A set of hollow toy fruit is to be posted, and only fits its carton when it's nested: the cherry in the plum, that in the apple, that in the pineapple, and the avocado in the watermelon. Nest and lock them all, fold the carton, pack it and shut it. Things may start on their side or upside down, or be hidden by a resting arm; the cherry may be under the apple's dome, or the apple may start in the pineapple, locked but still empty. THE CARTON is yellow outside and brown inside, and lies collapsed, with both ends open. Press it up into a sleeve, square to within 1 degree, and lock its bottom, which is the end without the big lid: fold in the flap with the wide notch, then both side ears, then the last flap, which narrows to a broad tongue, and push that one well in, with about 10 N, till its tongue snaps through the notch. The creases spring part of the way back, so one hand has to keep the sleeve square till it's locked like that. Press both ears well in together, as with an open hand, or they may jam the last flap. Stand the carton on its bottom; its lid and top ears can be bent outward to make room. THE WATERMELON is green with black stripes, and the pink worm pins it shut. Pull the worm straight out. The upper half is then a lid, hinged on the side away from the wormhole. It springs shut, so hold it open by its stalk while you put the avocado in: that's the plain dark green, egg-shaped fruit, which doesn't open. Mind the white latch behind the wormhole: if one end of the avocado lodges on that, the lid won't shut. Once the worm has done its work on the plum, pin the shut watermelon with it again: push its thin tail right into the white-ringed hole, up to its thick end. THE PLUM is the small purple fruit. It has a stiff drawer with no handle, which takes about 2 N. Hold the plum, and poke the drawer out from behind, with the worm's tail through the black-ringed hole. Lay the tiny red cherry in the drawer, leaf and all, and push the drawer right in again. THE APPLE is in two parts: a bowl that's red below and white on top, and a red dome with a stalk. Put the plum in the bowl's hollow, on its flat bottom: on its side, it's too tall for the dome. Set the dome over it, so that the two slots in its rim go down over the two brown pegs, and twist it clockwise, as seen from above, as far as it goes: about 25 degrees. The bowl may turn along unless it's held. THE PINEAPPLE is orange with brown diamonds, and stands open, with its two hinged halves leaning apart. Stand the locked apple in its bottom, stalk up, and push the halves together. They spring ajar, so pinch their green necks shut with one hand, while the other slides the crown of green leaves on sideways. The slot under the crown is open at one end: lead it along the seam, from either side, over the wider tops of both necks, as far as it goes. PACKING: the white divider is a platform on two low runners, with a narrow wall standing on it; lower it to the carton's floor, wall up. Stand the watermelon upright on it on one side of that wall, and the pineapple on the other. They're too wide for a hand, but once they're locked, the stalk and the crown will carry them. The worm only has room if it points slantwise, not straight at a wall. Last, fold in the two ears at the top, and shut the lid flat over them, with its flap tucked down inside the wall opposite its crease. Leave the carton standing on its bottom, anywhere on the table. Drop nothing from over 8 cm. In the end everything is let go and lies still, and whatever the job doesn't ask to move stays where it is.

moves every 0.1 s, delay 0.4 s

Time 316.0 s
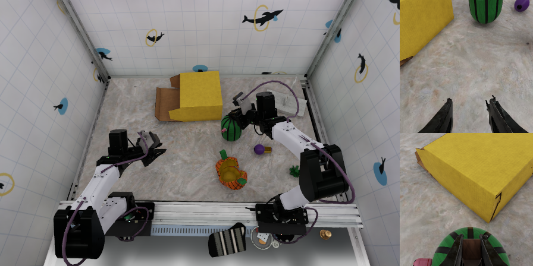C559 R530695391436554555568507573015 L459703355574549545552499415032

R532470522512485503490
R529470520514484502490
R516471512513485503490
R504482504511487503490
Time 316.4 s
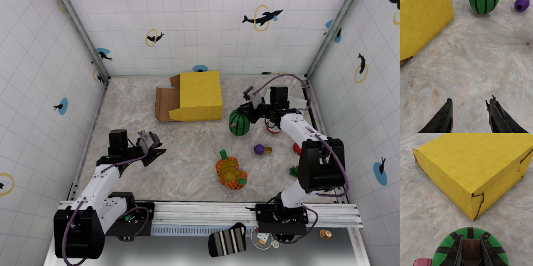C559 R541693398431551551562507578015 L459703355574549545552499415032

R496489498508490504490
R493490498507492504490
R493493498506493504490
R493495498506494504490
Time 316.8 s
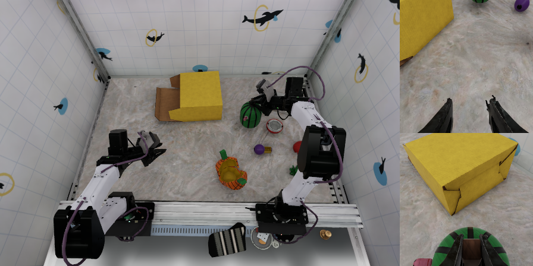C559 R553692405428550548557503582015 L459703355574549545552499415032

R494496499506495504490
R494492500507495504490
R494491501506495504490
R494494500505496504490
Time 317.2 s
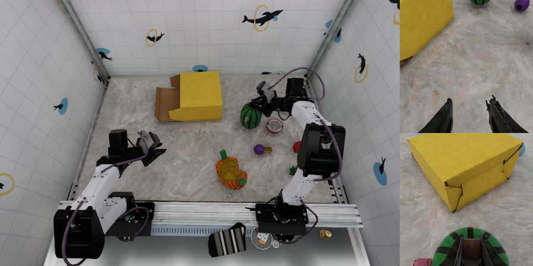C559 R553694405426549546554502584015 L459703355574549545552499415032

R495497499504496504490
R495499499503496504490
R495499498502496504490
R495499498502496504490
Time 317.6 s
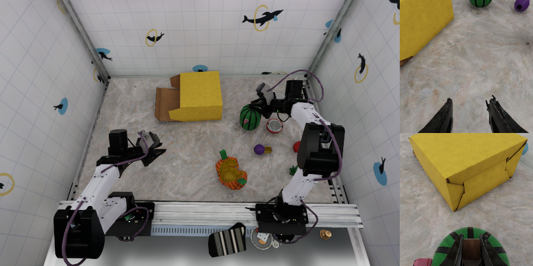C559 R553696404425549545553502585015 L459703355574549545552499415032

R495498498502497504490
R495498498501497503490
R495498498501497503490
R496498499501497502490
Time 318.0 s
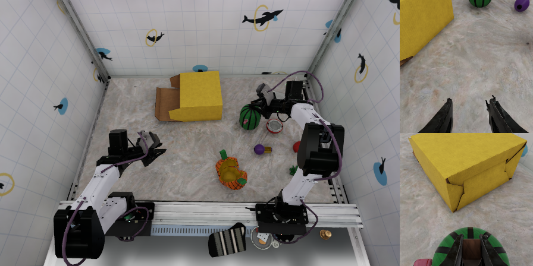C559 R553696404425548546553501585015 L459703355574549545552499415032

R496498499501497502490
R497498499501498502490
R497498499
R498498499
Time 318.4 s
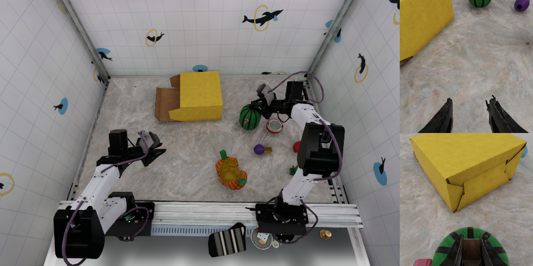C559 R553696404424547546552501585015 L459703355574549545552499415032

hold
hold
hold
hold
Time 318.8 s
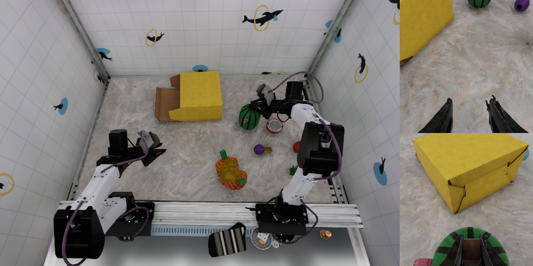C559 R553696404423545545551501586015 L459703355574549545552499415032

R499499499500500500514
R500499499
R500499499
R501501500499501499491
R501502501499501499490
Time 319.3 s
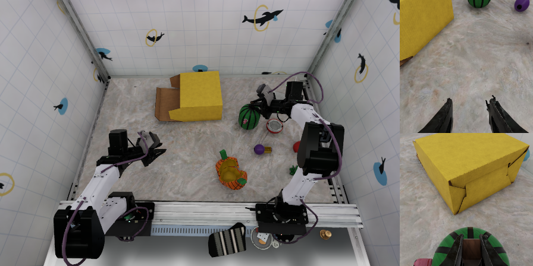C559 R553696404423545545551501586015 L459703355574549545552499415032

R502502501499501499494
R502502501
R502502501
R502502501
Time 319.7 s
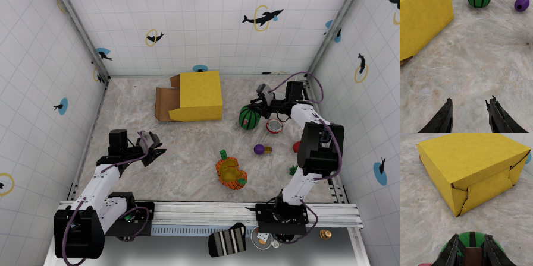C559 R552695404421543544549501587021 L459703355574549545552499415032

R502502501499501499518
R501502501499501499518
R501502501499501499510
R501502500
R501501500
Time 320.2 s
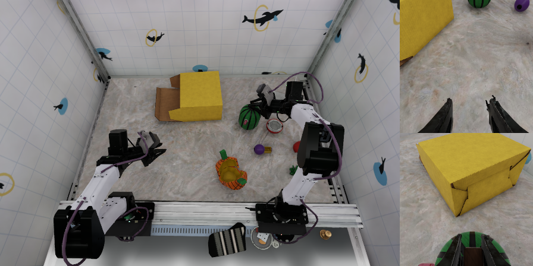C559 R552695404421543544549501587018 L459703355574549545552499415032

hold
R499503494497499500500
R497505489496497500500
R506497485497497500500
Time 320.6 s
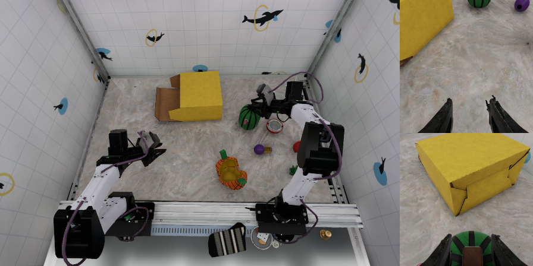C559 R552696404422544544550501587036 L459703355574549545552499415032

R515487482499497500500
R525478486503499500500
R533468491506501501500
R532472492503502496509
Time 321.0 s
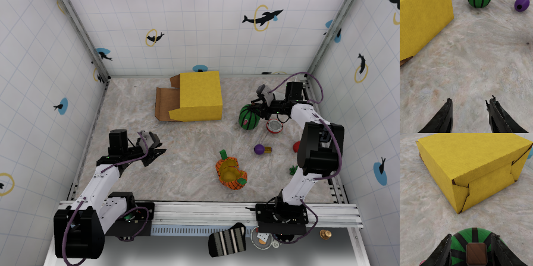C559 R552696403422545543550504587036 L459703355574549545552499415032

R529479490499503490509
R526494488494503485514
R529508486490505482510
R533515486488506480515
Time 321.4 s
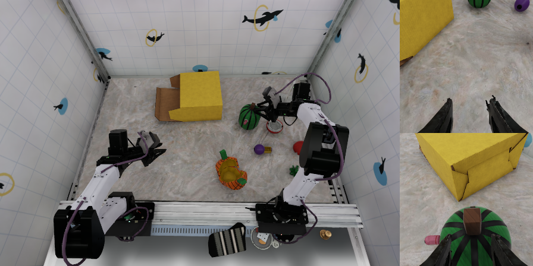C559 R560697400424549543552507585038 L459703355574549545552499415032

R535520487486507479510
R536523489486508478515
R536527489485508478510
R528522491488506484505
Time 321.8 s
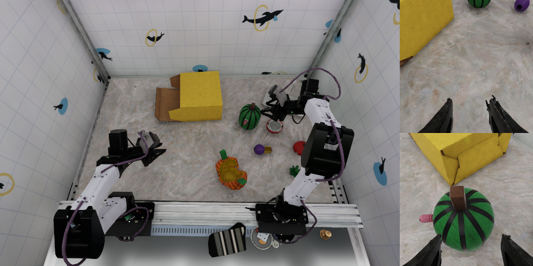C559 R567696399431558543555505583054 L459703355574549545552499415032

R527520492488505485510
R526516494490505486510
R526515495491505487505
R520511495493504490500
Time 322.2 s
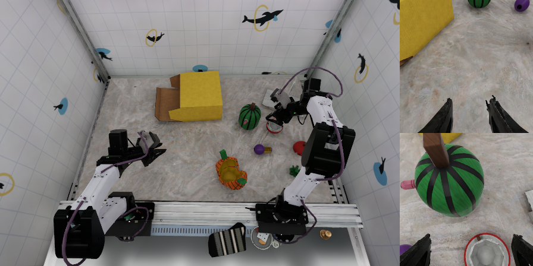C559 R577703395449578537563504578073 L459703355574549545552499415032

R518509495493504491509
R517507496494504492509
R516507497495504493505
R514507497495504494500
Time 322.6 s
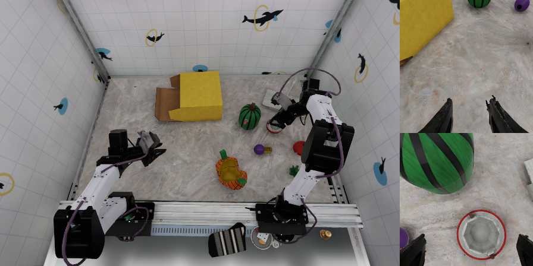C559 R582708394461587531566503575082 L459703355574549545552499415032

R514506497495504495500
R513506497495504495500
R513505497495504495500
R511504497496503496500
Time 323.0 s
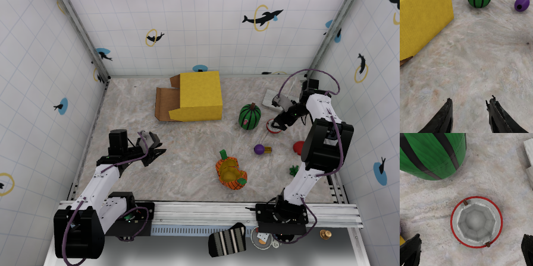C559 R586711393469591528568501573091 L459703355574549545552499415032

R509502498497503497500
R507500498497502498500
R506499499498502499500
R505499499
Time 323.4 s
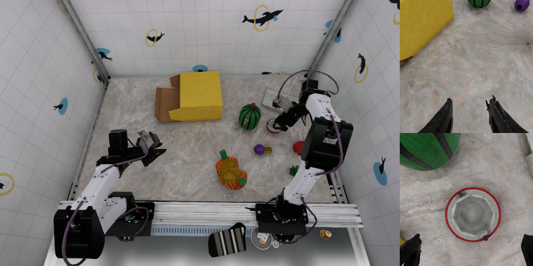C559 R588713392474593525570501572091 L459703355574549545552499415032

R504499498
R504500499
R503500499
hold
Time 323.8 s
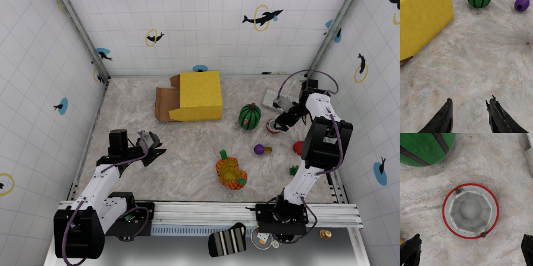C559 R589714392476594524570500571091 L459703355574549545552499415032

hold
hold
hold
hold
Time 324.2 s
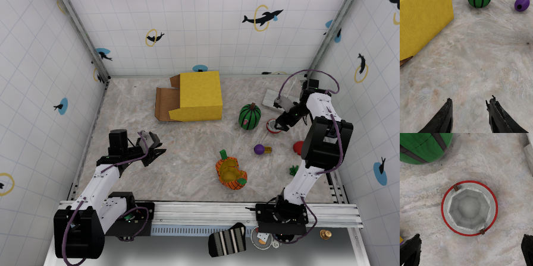C559 R590714392476594523571501571091 L459703355574549545552499415032

R499506505502500499500
R499512510503501499500
R497518512503500499500
R495524511
R494527508
R492528507
R490527508
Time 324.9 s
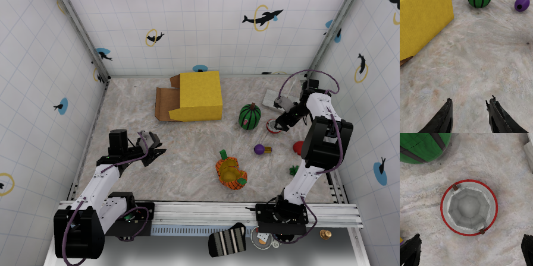C559 R590714393476594523572501570091 L459703355574549545552499415032

R490526508
R490527505501498500500
R490527502500498500500
R491521501
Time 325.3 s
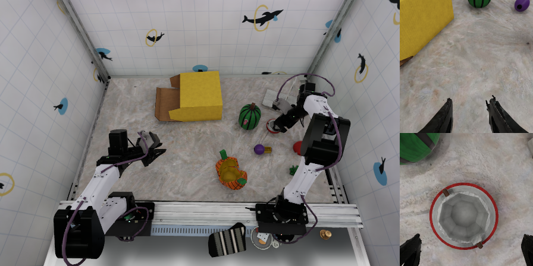C559 R590721394477594523572501569091 L459703355574549545552499415032

R492514500
R494508501502499500495
R495506501502499500495
R495506500501499500490
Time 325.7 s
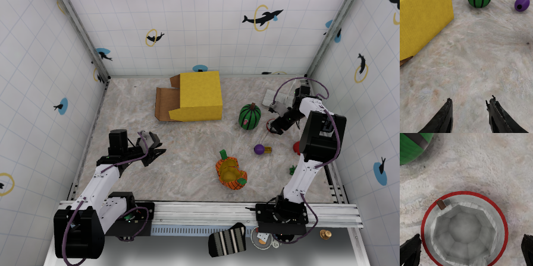C559 R589728395476595522572502569091 L459703355574549545552499415032

R495506500501499500490
R495504500501499500490
R497502501501499500490
R497502501501499500491
